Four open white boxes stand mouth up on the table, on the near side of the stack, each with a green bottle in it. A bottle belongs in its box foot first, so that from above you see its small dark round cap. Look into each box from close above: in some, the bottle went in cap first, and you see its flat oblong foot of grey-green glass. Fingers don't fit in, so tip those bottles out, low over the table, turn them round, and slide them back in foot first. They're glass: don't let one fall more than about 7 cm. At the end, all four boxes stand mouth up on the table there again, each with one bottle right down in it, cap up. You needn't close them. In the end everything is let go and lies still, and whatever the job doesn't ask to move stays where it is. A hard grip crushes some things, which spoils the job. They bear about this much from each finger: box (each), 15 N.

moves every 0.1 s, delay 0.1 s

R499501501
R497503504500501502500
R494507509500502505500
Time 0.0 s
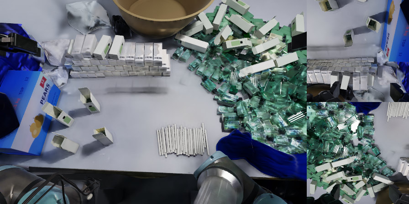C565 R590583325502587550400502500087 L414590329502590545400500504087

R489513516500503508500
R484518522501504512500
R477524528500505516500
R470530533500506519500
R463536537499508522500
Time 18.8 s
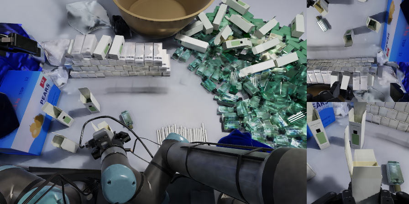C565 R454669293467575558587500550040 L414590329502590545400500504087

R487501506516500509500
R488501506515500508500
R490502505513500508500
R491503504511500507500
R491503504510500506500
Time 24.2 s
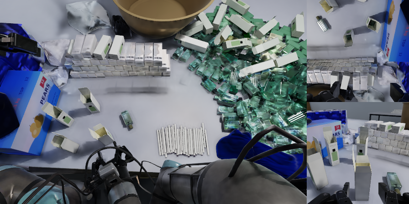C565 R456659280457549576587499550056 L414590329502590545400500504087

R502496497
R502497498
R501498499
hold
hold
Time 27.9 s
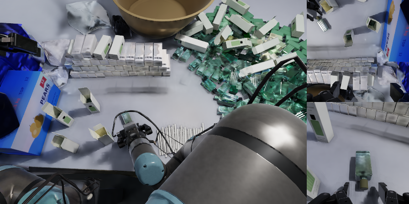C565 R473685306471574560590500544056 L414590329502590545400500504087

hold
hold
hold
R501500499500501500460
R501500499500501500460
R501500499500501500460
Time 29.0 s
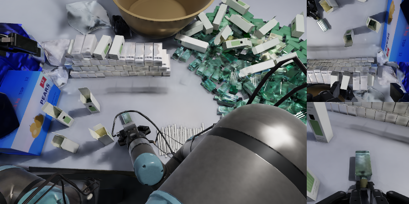C565 R473685306471575560590500543016 L414590329502590545400500504087

R500500500500500500485
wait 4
R500495500
R500489500
R500484500494504502490
R500481499487509504490
R500479499481514506490
R500478499477517508490
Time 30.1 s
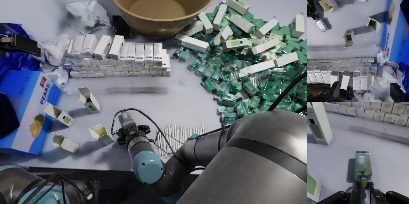C565 R473682306472577558591503541015 L414590329502590545400500504087

R500477499474519509490
R500476499473519509490
R501476498473520509490
R501476498473520509490
R501476498473520509490
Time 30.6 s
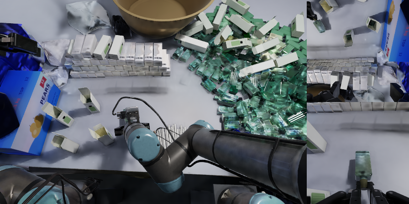C565 R473676306474587541596519520015 L414590329502590545400500504087

R500476498472520509490
R500481499479515507490
R500486499485510505490
R500491499492506503490
R500495500496503501490
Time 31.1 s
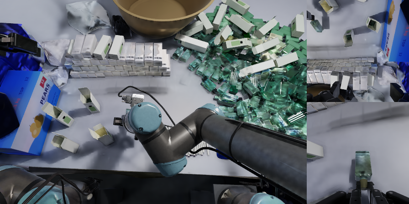C565 R473670305473594523596529496015 L414590329502590545400500504087

R500497500
hold
hold
hold
hold
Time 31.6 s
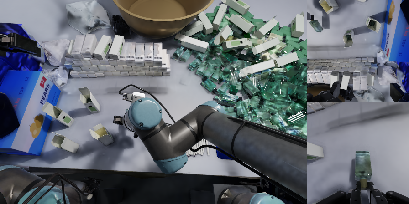C565 R473669305473594522596529494015 L414590329502590545400500504087

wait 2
R499500500499501501490
R497499498495503502490
R494496496488507505490
R490492493480512507490
R486485490473518510490
R483477488466523512490
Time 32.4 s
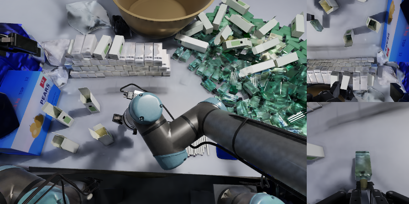C565 R471668304471594515594531487015 L414590329502590545400500504087

R481466486460527514490
R480455486456531515490
R480444487453533515490
R480435489452535514490
R481429493452534513490
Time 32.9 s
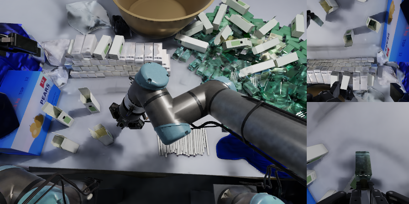C565 R465656300456588484578529445015 L414590329502590545400500504087

R483427497455533512490
R485430500459529511490
R488438502466525509490
R491452503474518507490
R495468503483512504490
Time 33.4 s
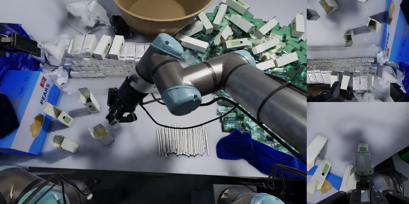C565 R461638299440573466556508417015 L414590329502590545400500504087

R497481502490507502490
R499490501495503501490
R499495500
R500498500
hold
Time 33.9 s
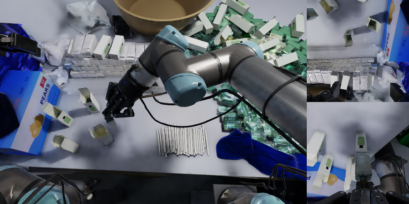C565 R460632300435567463549500413015 L414590329502590545400500504087

hold
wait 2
R495500497
R489501494
R484501491
R481502489
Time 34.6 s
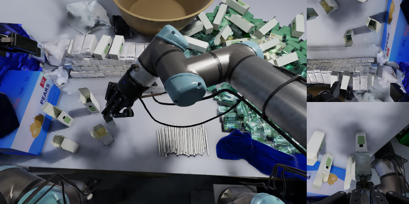C565 R459631299435567463549500413015 L414590329502590545400500504087

R480503488501500500490
R479503487
R479504487
R479504487
R479504487
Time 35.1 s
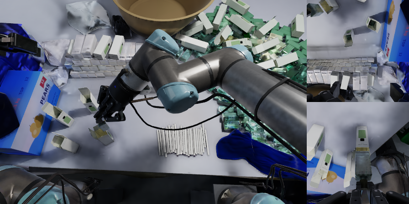C565 R452632296435567464549501413015 L414590329502590545400500504087

R483506489
R486509491
R491514493
R494519495
R496516497
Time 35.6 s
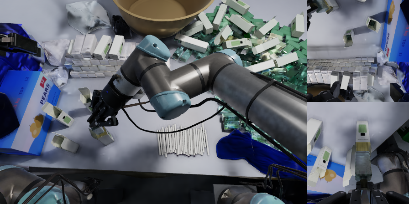C565 R448633293435567464549501413015 L414590329502590545400500504087

R498519498
R499520498
R500523498
R500522498
R500523498
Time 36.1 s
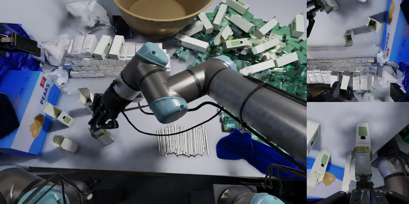C565 R448639293435567464549501413015 L414590329502590545400500504087

R500523498
R501525498
R501526497
R500500500500500500490
hold
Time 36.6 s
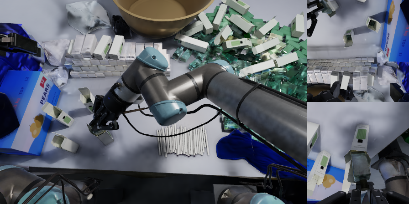C565 R447642293434567465549502413016 L414590329502590545400500504087

R500496500
R500495500
R500496500
R500498500
hold
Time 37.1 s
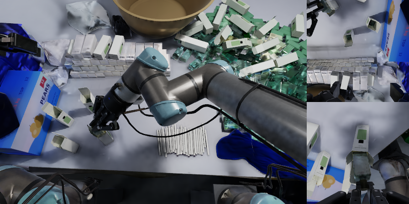C565 R447642293434567464549502413016 L414590329502590545400500504087

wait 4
R500499500
R500497499
R500496499
R500495499
R501494498
R501493498500500499490
R501493498
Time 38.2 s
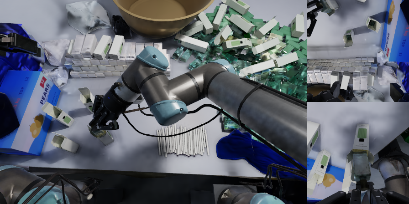C565 R447640293434567465549502413016 L414590329502590545400500504087

R501493498
R501495498
R501496499
R500498499
hold
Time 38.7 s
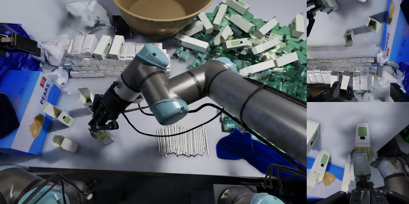C565 R448638293435567465549502413016 L414590329502590545400500504087

hold
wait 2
R500501499497500497490
R500501499495500496490
R500502499494501495490
R499504499493501494490
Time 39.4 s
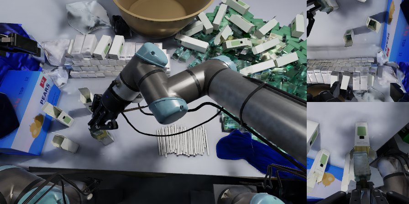C565 R448638292436568464549500413015 L414590329502590545400500504087

R499504500494501495490
R499504500496500497490
R500503500497500498490
R500502500
hold
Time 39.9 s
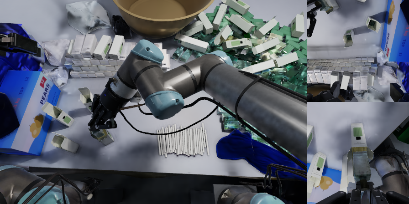C565 R447638292439568460548493413015 L414590329502590545400500504087

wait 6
R500500501
R500500502
R500500502
R500501502
R500502502
R500503501
R500503501
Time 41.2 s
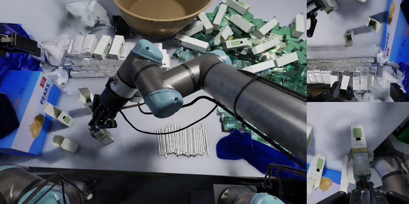C565 R447639293439568460549492413015 L414590329502590545400500504087

R500504501
R501504500
R501505500
R501505500
R501504499
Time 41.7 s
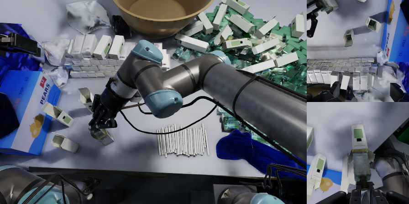C565 R447640293439568460549492413015 L414590329502590545400500504087

R500503499
R500502499
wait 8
R500506500
R500512501
R500517501
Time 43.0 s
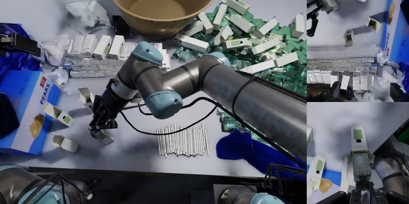C565 R447641293439568460548492413015 L414590329502590545400500504087

R501519501
R501520500
R501519500
R501518500
R501516501
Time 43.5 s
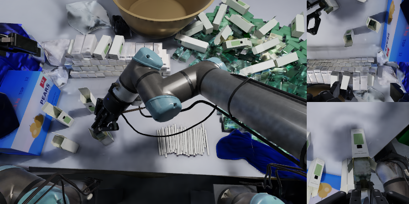C565 R448647293439568460548492413015 L414590329502590545400500504087

R500515501
R500513501
R500511501
R500510501
R501509501
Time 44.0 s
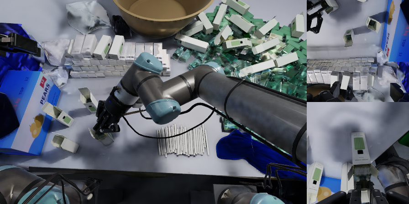C565 R448651293439568460548492413015 L414590329502590545400500504087

R501508501
R501508501
R501507501
R500507501
R500506501
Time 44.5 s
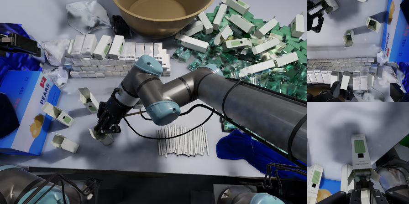C565 R448653293439568460548492413015 L414590329502590545400500504087

R500506501
R500505500
R500505500
R500504500
R500504500
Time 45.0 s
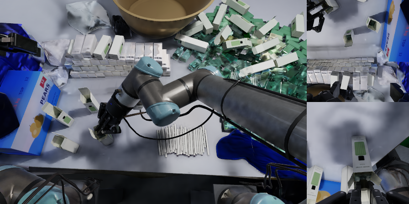C565 R448655293439568460548492413015 L414590329502590545400500504087

R500504500
R500504500
R500504500
R500504500
R500504501
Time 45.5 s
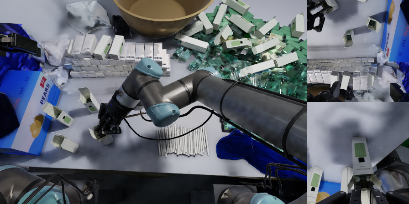C565 R448656293439568460548492413015 L414590329502590545400500504087

R500504501
R500503501
R501502500
hold
hold
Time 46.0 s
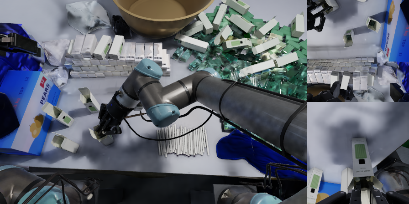C565 R448657293439568460548492413015 L414590329502590545400500504087

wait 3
R500499501501500500514
R500499501501500500507
R499499501501500500507
R500499500500500500507
hold
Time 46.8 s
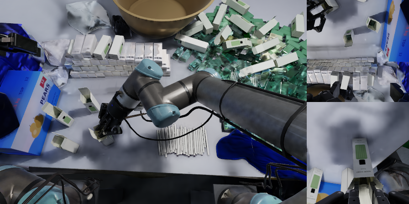C565 R448657293439568460548493413022 L414590329502590545400500504087

hold
R500499499
hold
R501493501
R502488502
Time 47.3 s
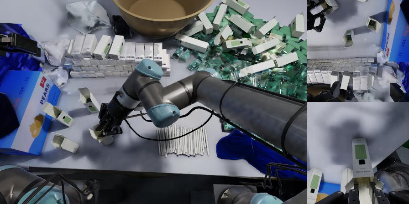C565 R448657293439568460548492413022 L414590329502590545400500504087

R503482504
R505479505
R505477505
R504482504
R507483505
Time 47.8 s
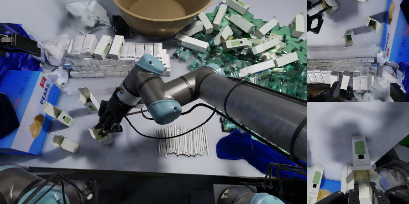C565 R449652293439568460548492413022 L414590329502590545400500504087

R509485507
R512484508
R513485509
R510489507
R507493505
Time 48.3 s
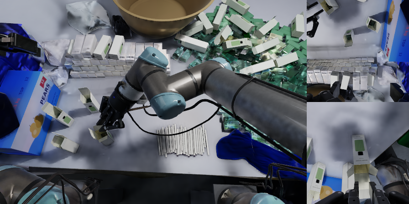C565 R452647295439568460548492413022 L414590329502590545400500504087

R504496503
R502498502
R502499502
hold
hold
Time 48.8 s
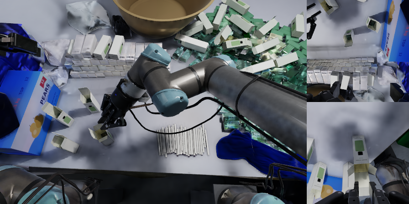C565 R453646296439568460548492413022 L414590329502590545400500504087

hold
hold
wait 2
R503496502500500500540
R507492504500500500540
R510488506500500500540
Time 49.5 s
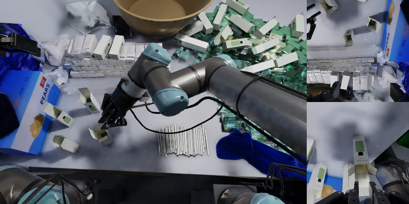C565 R453646297439568460548492413022 L414590329502590545400500504087

R512486507500500500540
R509489506513486508540
R507492504526472516537
R504496502538458524525
R502498501546449529525
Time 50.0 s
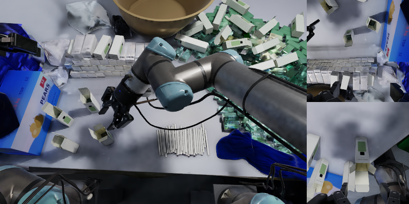C565 R456643298439568460557503418068 L414590329502590545400500504087

R501499501550445532513
R500499500551442533500
R500499500552441534500
R500500500553441534500
R500494500540455526500
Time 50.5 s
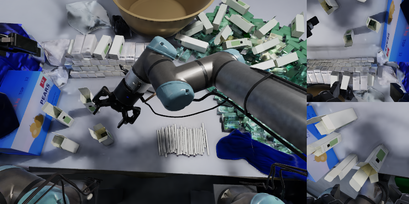C565 R456642298439569460579555474087 L414590329502590545400500504087

R500489500528469518500
R500489500516482511500
R500491500508491506500
R500494500504495503500
R500497500502498501500
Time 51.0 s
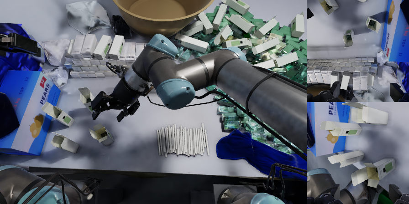C565 R456640298439568460568571517087 L414590329502590545400500504087

hold
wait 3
R499501501501499501500
R497503504503498503500
R495506510506495506500
R492510516511492509500
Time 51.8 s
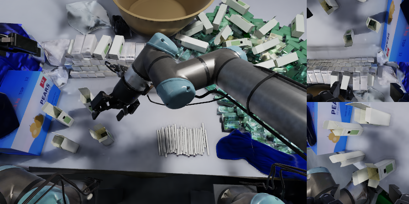C565 R456639299439569461567571520087 L414590329502590545400500504087

R489514523515489513500
R487518529520485516500
R485522534525483519500
R484525538529480521500
R484527541533479522500
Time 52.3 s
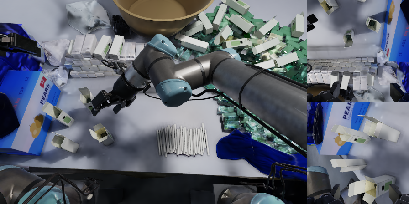C565 R453643306434566465553575540087 L414590329502590545400500504087

R484528542536477523500
R485529542538476524500
R486530541540476524500
R487530539541476523500
R489530536541477522500
